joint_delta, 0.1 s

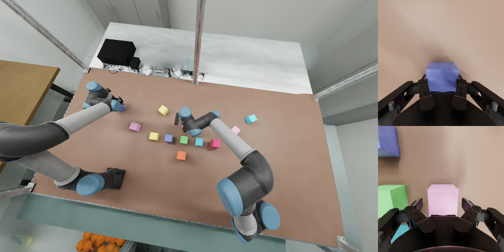R joints -143 -45 75 -119 -90 -54, 506 28 52, 0 0 -100, 100 2 0, 85. L joints -180 -60 103 -132 -90 -48, 598 667 47, -1 0 -100, 75 -66 -1, 50. Camera 250 -34 959, 27 4 -96, 15 -99 0

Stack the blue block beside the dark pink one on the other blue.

R500487492517500500501 L500485493519500500460
